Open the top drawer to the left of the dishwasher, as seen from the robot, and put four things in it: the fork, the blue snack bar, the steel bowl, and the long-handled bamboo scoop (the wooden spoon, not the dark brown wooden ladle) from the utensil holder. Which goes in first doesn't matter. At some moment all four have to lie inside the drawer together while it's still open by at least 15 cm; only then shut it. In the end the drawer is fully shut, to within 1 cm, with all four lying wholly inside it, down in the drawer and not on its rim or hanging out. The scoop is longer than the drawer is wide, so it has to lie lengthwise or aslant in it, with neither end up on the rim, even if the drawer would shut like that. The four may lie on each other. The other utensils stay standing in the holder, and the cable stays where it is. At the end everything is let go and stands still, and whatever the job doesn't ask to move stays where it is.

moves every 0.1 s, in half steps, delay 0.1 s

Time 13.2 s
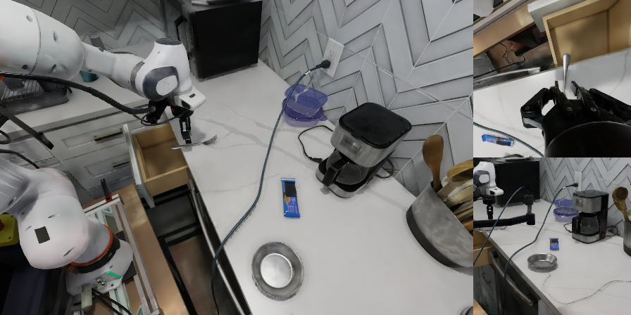C549 R457656401499600498484502599033e394539314

R499486510504492498500
R498490506504494498500
R498494502
hold
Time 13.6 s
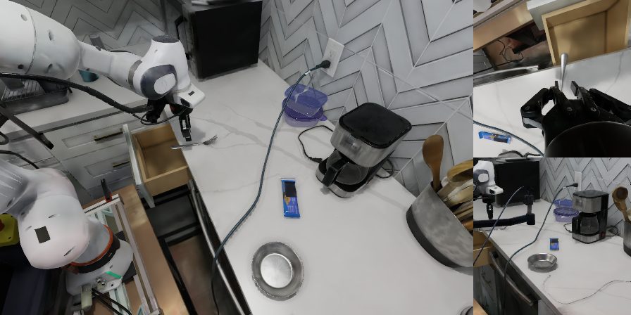C549 R456654403500600500481500598033e393539313

hold
hold
hold
hold
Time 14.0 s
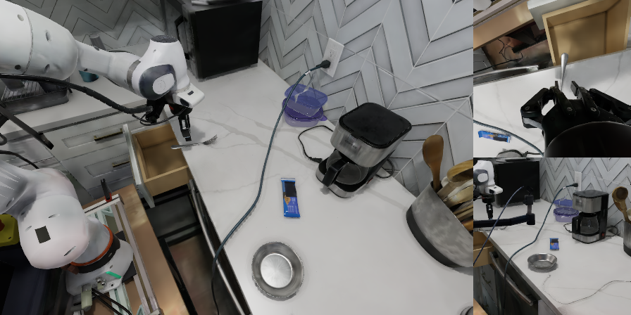C549 R456654402500600500481500598033e393539313

R504528504500502500500
R504554506500504500500
R504568506
R502576506
R503566508
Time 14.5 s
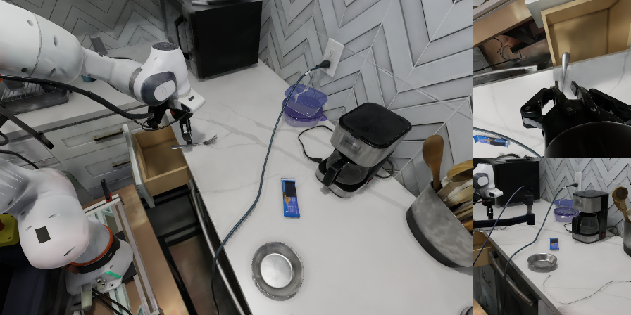C549 R456661402500600501481499598033e395539315

R505556508
R506536506
R506522504
R508510503
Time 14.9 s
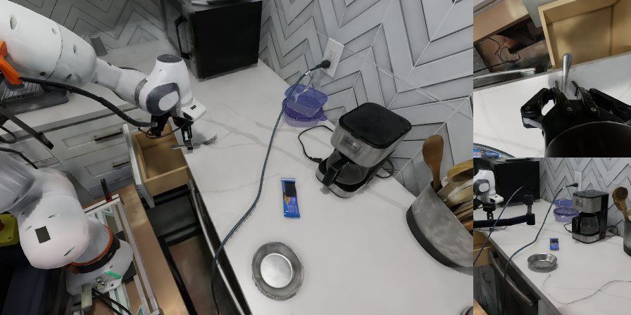C549 R456666403499600502481498598033e398539318

R508510503
R508510501496502498467
R508510501496502498467
R506510502496502498471
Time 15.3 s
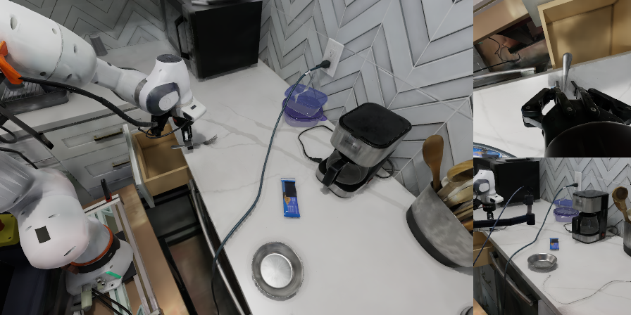C549 R456666403500600502481498598020e398539318

R504512502496502500480
R502506502496502500490e511502509
R502506502496502500492
R502506502496502500492
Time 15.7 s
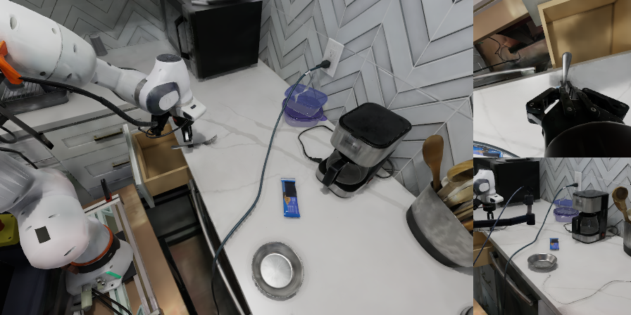C549 R456666403500600501482499598008e398539318

R502506502496500500492
R502506502
R502506502
R502506502
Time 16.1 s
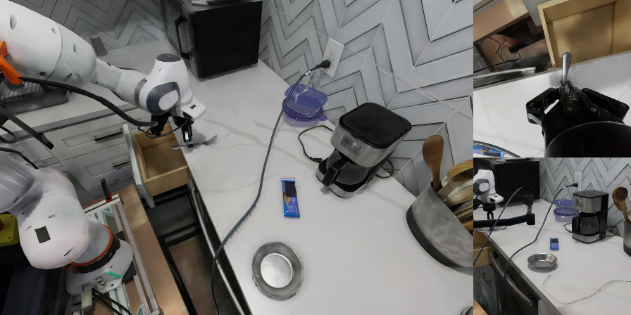C549 R457666403501600501482499598008e398539318

R502506500
R495496510496506500492
R487484519494510498492
R470470534492518495492
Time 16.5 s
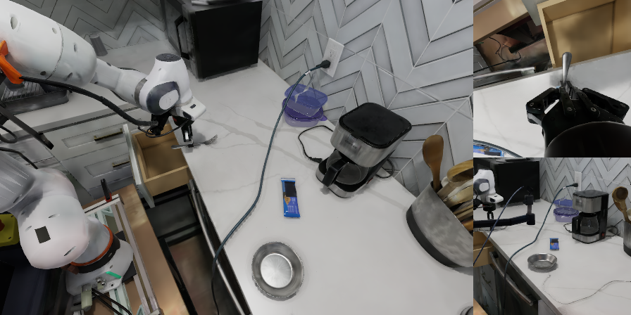C549 R456666404501600501484499599008e398539318

R457456543489524493492
R431450547487534487492
R409446546487544481492
R388466536488552475492
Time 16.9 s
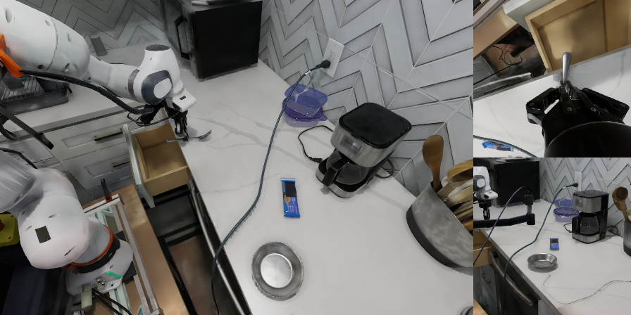C549 R448662411507600496499504600008e396540319

R375484522492556468492
R373510512498558466492
R374530506504560464492
R388566507510556473492
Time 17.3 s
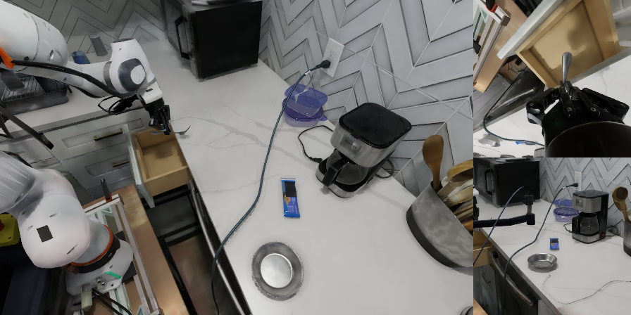C549 R428663417521598492527503596008e393540321

R399598513517552481492
R430630533520536499492
R455654549521520513492
R486658565512488525492
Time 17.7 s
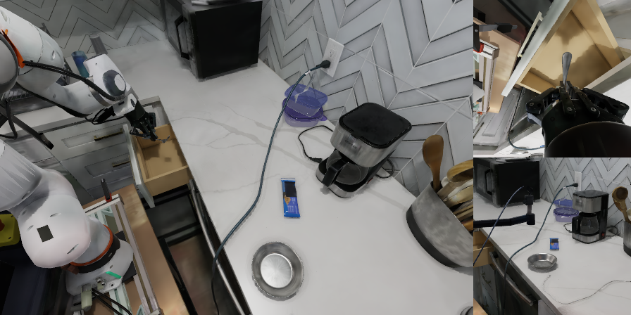C549 R414677420529596497544490589008e399542329

R507656576502462534493
R509638582490434533492
R506620586486412529492
R497600580485406523492
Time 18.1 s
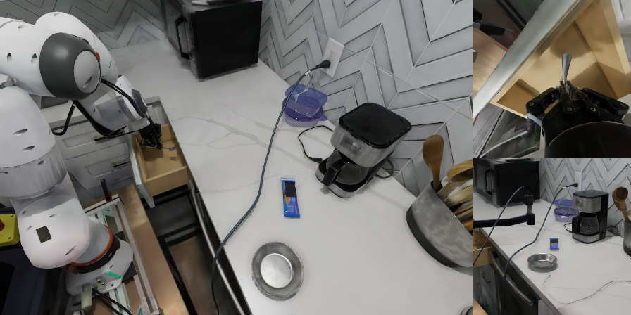C549 R414697428516599501520496598008e419551344

R491586573487408519492
R495570552493434513492
R500560534494460506492
R507540520496478502492
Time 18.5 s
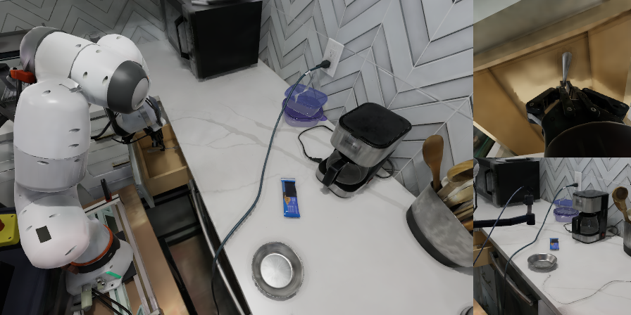C549 R412708435506600501485500599008e432562353

R507522514498488498492
R509508511500492496492
R511500509500494496492
R513498507500494496493
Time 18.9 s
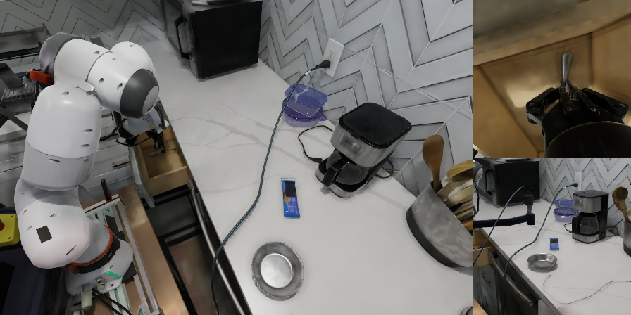C549 R411711436505600501482500598008e434565356

R514500505500494496492
R512500503
R508500499
R504498500
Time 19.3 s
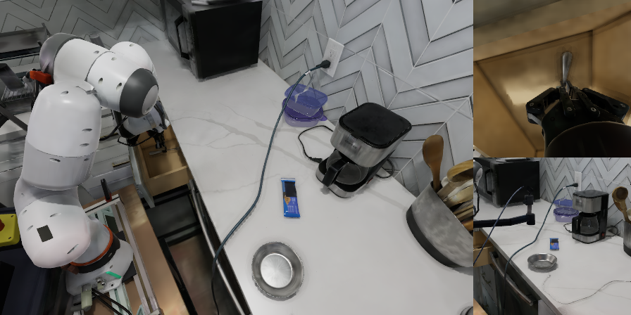C549 R413712437506600501480501598008e434565356

R502496498
R502496498
R504496498
R504496498
R502496498
R502496498
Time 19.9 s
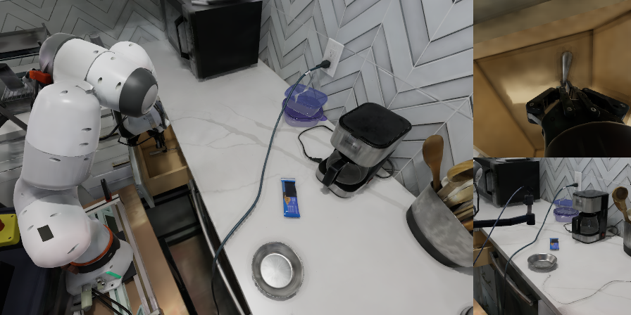C549 R413712437507600501479501598008e433565356

R500498496
R500500496
R500500496
R500500494
R498500494
R500500496
hold
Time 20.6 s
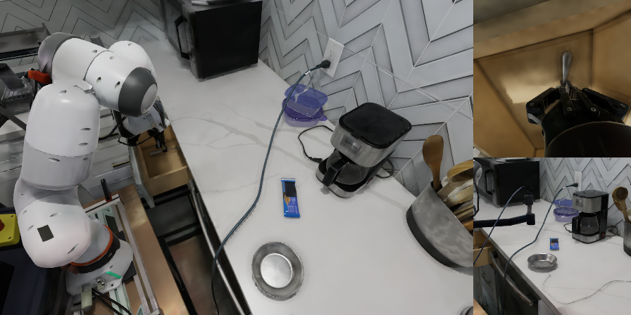C549 R413711437507600501479501598008e433565356

hold
hold
R500500498500502500516
R500498498500502500516
R500498498500502500516
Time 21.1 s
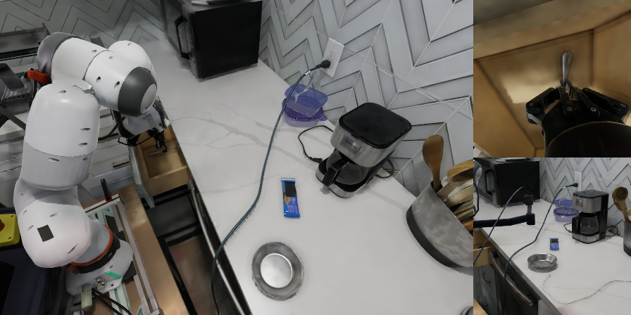C549 R413711437507600501479501598018e433565356

R498496500500502500506
R498468496498500500500
R497438492496500500500
R515400459480492495500
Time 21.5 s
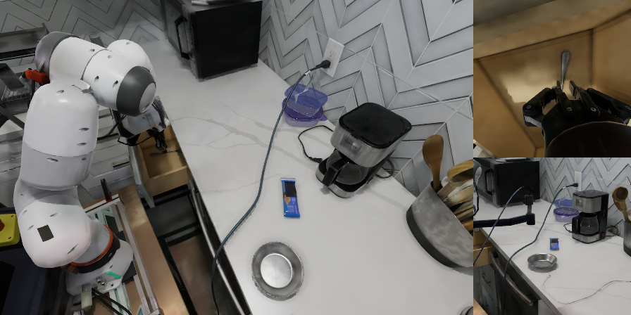C549 R413709437507600501479501598025e431562354

R533372426465484490500
R553352398451476489500
R564346381445472490500
R572346377446468498500
